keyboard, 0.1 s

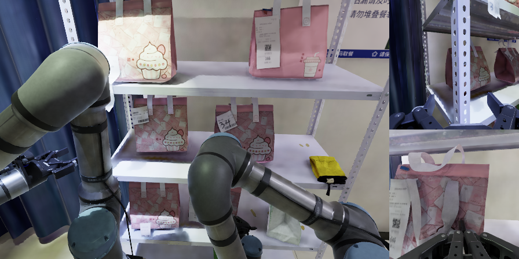R 165 848 767, -10 0 100, 99 1 10, 1. L -422 450 674, 56 0 83, 83 0 -56, 88. Camera 966, 0 47 89, 100 0 0

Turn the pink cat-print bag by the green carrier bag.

R> d1 w1 x1
